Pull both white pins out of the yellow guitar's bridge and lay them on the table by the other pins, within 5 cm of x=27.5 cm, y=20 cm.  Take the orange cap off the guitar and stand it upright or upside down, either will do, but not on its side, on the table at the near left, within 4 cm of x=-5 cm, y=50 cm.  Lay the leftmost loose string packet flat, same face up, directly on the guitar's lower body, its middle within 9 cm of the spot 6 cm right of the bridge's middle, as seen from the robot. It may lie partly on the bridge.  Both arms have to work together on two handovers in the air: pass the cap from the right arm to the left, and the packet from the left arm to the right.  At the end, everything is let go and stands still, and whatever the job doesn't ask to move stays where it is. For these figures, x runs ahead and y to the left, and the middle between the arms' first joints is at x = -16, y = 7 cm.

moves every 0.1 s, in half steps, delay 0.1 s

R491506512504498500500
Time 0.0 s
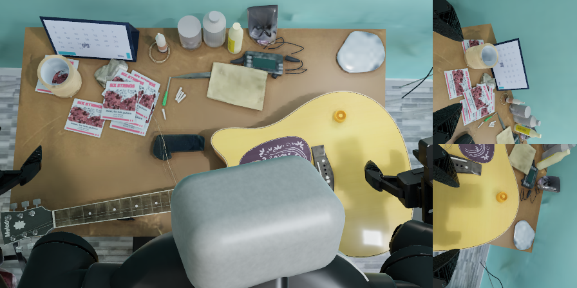C581 R590770289489582556597498522093e571718179 L395768302534557575591502458093e426717186

R479512523508496502500
R452530548516492505494
R435540571526490505494e486502501
R423548576526490507488e502502504
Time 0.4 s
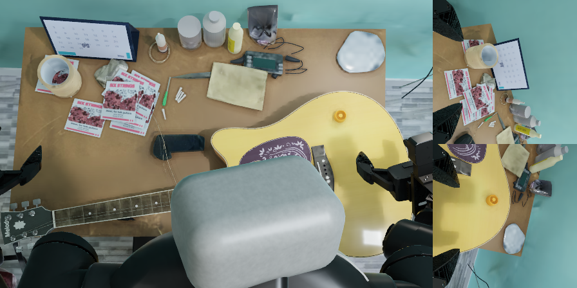C581 R584773298486576564596496526091e567719179 L395768302534557575591502458093e426717186

R427552569524488505488
R444540553518490505488
R463528532510494506488e525504513
R485512517506498502488e530500505
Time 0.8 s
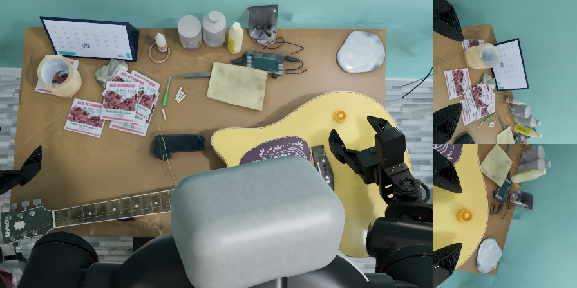C581 R572781311479564574595494532077e567720181 L395768302534557575591502458093e426717186

R492506504500498500488
R496500500500500500488
R498498502500500500489
R498498502500500500493
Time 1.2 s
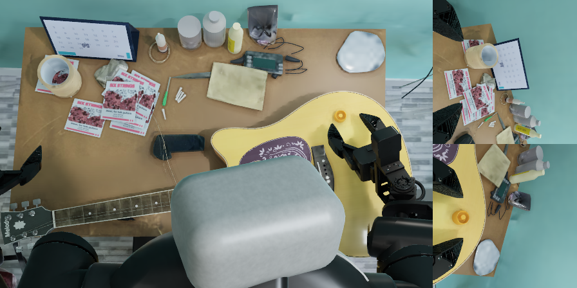C581 R571782312478563574594494532062e570720182 L395768302534557575591502458093e426717186

hold
R498498502
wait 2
R496510506500500500495
R497522512500500500495
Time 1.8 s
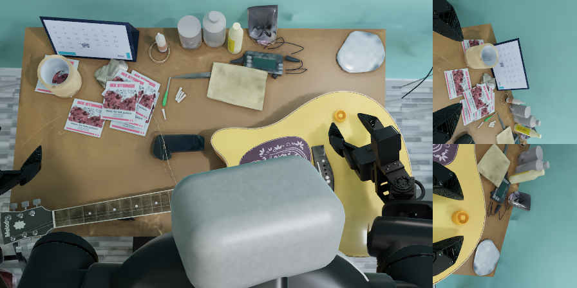C581 R571783312478563574594494532057e571720182 L395768302534557575591502458093e426717186

R497536516500500500488e535504516
R497542518500500500490e545504520
R495538512500498500490
R494528510500498500494
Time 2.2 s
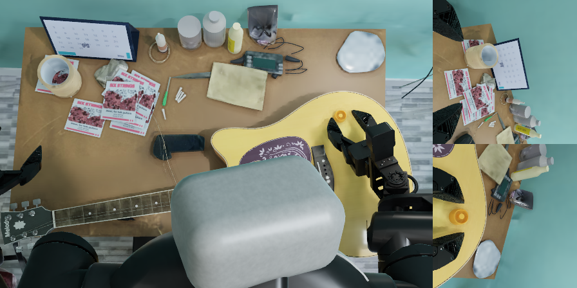C581 R570789316479563575595494532046e576721185 L395768302534557575591502458093e426717186

R498516504498500500488e522498509
R500506502500500500488e522496503
R500502498500500500488
R500502496498500500488
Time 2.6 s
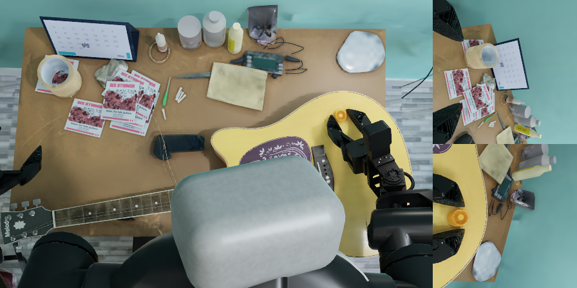C581 R570791317478562575594494532033e578721187 L395768302534557575591502458093e426717186

R500502496498500500488
R500500498500500500488
R500502498500500500494
R500502498500500500494
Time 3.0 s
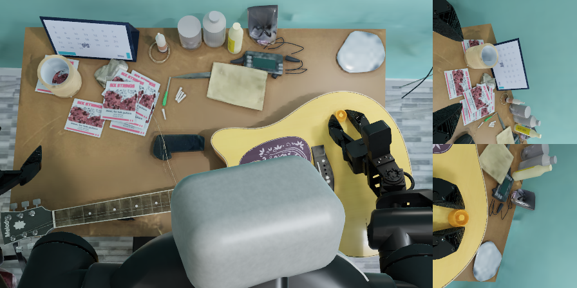C581 R570791317478563575594494532028e578721187 L395768302534557575591502458093e426717186

R500502498500500500494
R500504498500500500504
R500504496
R500504496
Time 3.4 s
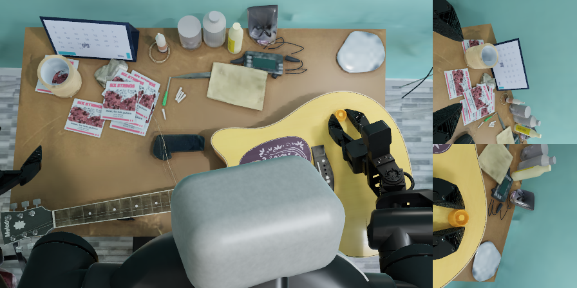C581 R570791317478562575594494532028e578721187 L395768302534557575591502458093e426717186

R500504496
hold
R500504496
R500504496
R500504496
R500502498
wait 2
R498486500498500504500 L514498499502502498500
R494474500496500506500 L528496497504504496500
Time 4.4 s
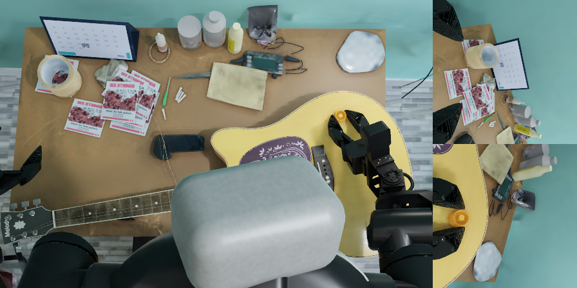C581 R570791316478563575594495532028e579721187 L395768302534557575590502458093e426717186

R488436503496498510500e530490499 L566490491508512492494e497476468
R480408503495496516500e538490502 L592486488512516489494e494466458
R450402496491492526500 L613488481511520487490
R417412488486492537500 L627486482513522485492
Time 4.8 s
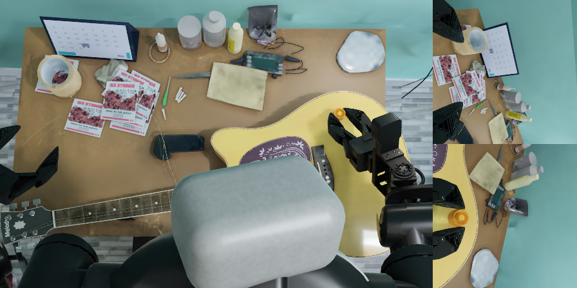C581 R565780315470565570594507534028e582720187 L408765301543549576587501450089e427714181

R395428485486492541500 L633482482515522483490e511478471
R389444483486492541500 L631480484517522483493e495474472
R385458477484490543500e475520527 L631486478515524485490
R383458479484490543500e475518527 L631486480513522485492
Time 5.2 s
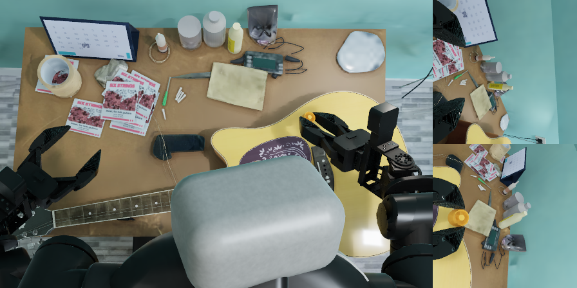C581 R543768309447561559585539537028e577724192 L434760298559534573578499437078e429710176

R385462475482492541500 L631484482513522483489e494492494
R381462476484492543500 L631480482515522483492e480494499
R381462476484492543500 L631486478515524483490
R381466474482490543500e457510520 L631486480515524483493
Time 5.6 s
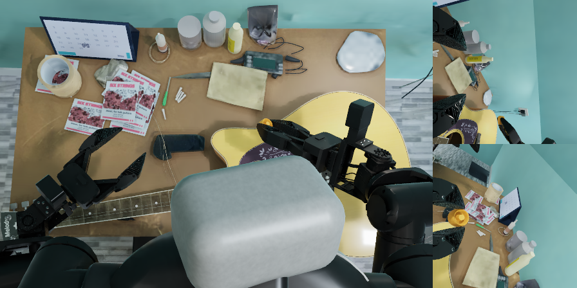C581 R518761304426548548566567534028e569727196 L460756295573519566567500426067e429710176

R391466477484492541500e469508515 L620482486513520485491e487514521
R405474476484492535500 L608480489513518485494e475512523
R431480483489494525500 L579490486510516490494
R458488492493496514500 L550496492506508494500
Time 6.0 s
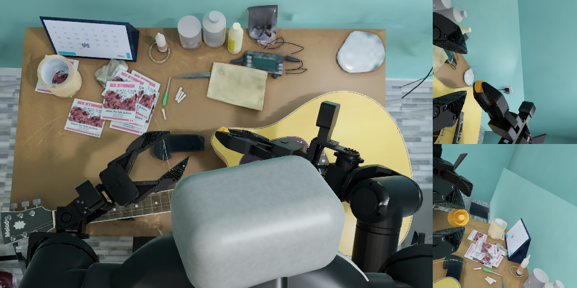C581 R497754298413531538543586529028e562728199 L482753292582505557557501418058e428712179

R482496497496500506500 L522498497e476500509
R494498500e510500500 L508498500e472496507
Re512500499 L504502496
hold
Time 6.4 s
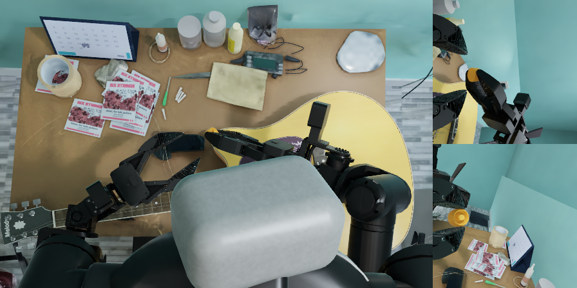C581 R493753298412528537539588527028e561729199 L487752292584503555555502416056e425713181

hold
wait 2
L512500505500500500495
L525502511500500500495
L539500518500500500489e481510523
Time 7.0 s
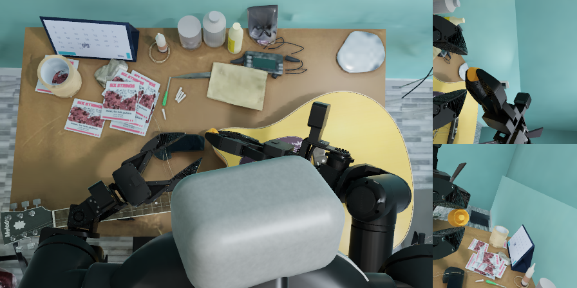C581 R493753298412528537539588527028e562729199 L488753292584503555555502416054e425713182

L545500524500500500491e475512529
L543500516500504500490
L533496514500502498494
L514496509502502500488e491506514
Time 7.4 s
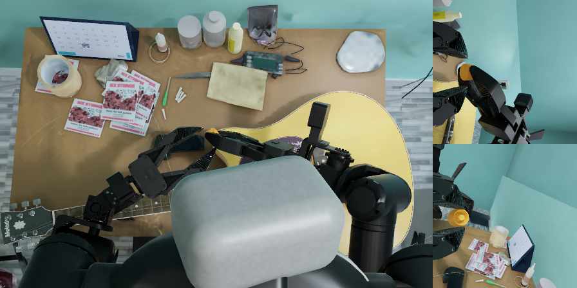C581 R493753298412528537539588527028e562729199 L496754296584504555555501416043e423715185

L506496504502500500488e486502511
L502500500500500500488
L502500500500500500488
L500500500500500500488
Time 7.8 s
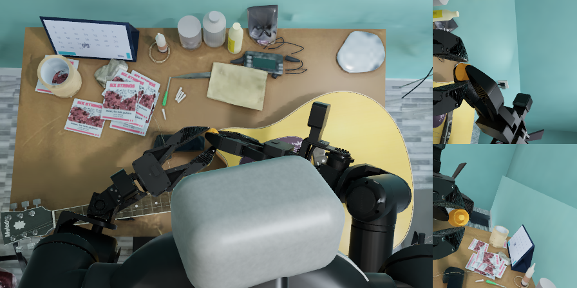C581 R493753298412528537539588527028e562729199 L497753297584503555555502416030e422716187

L500500500500502500488
L500500500500502500494
L500500500500500500494
L500500500500500500494
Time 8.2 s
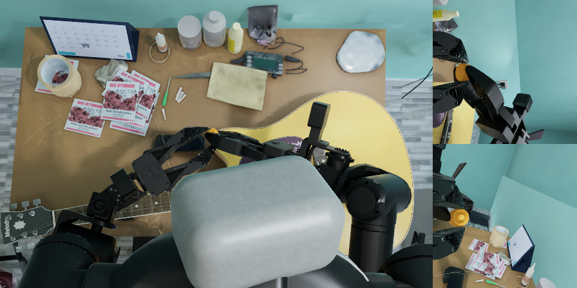C581 R493753298411528537539588527028e562729199 L497753297584503555554502416028e422716187

L500500500500500500504
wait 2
R500500500500500500519
R500500500500500500519
R500500500500500500515
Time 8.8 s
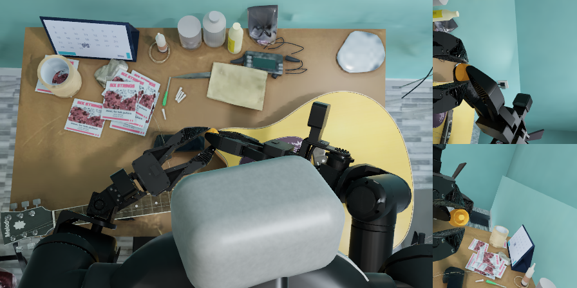C581 R493753298411528537539588527036e562729199 L497753297584503555554502416028e422716187

R500500500500500500506
hold
hold
hold
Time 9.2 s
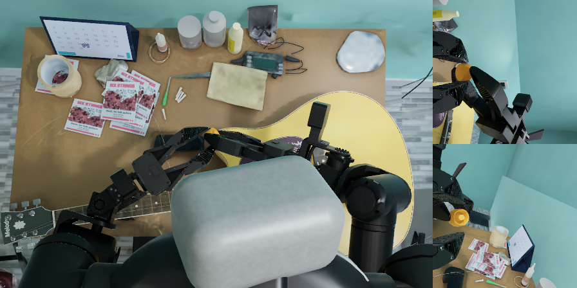C581 R493753298411528537539588527046e563728199 L497753297584503555555502416028e421716187

hold
R512496495 L488500491498500502500
R524492491 L475500483496500504500
R557488479e557488479 L438504469492498508500
R583486468e583480468 L412508458490498510500
R601512467509510480496 L388526463477494527500
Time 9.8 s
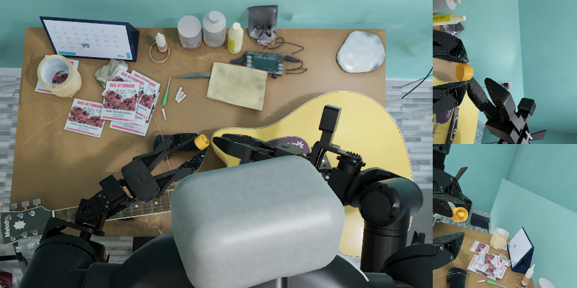C581 R500751294411527537538589527046e568726195 L489754292583508555555501417028e417710183

R599524471518518463500 L377538474466490542500
R596536461524520453494 L371534482466492546500
R598544461526522449492e544392376 L371536486466492544500
R596550454524524449488e529382385 L371538490466492544500
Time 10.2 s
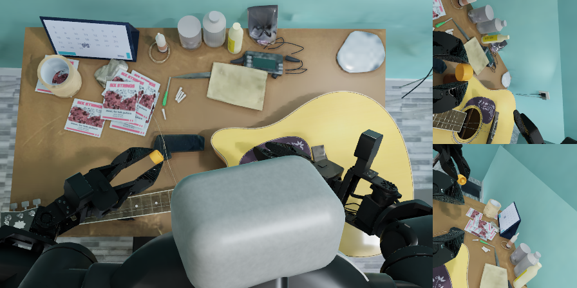C581 R522756291428542554565569532041e578714177 L464763287573543554561496421028e405695177

R594554450524524449490 L371536490466492544500
R592554450522524451488 L373536492468492542500
R592556452522524451492 L373536492468492542500
R588560456522526451488e484448467 L375540492466492544500
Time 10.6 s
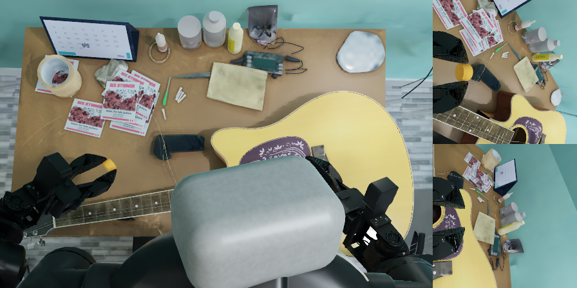C581 R544765285458551576591531529028e579694159 L437772283551575542567495426028e395686180

R580560460522526451492e489476486 L378542496466492544500
R557570467513514469493 L390552497464492544500
R541580476505506488500 L396566495462490546500
R528562493502502494500e531532525 L425588489460484538500
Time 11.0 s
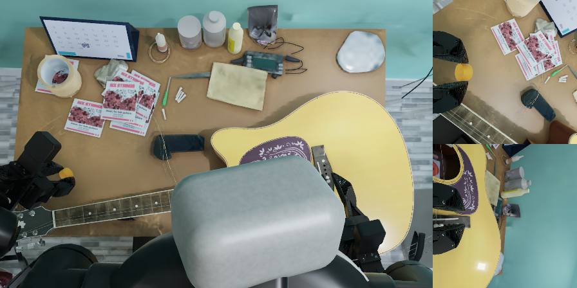C581 R559777278484547587598502517018e576690156 L412784280520596521574499433028e386688196

R514544499e541522524 L445608487457478532500
R498518504 L471612487459478528500
R496506502 L486606491463482526500
L500578496475488517500
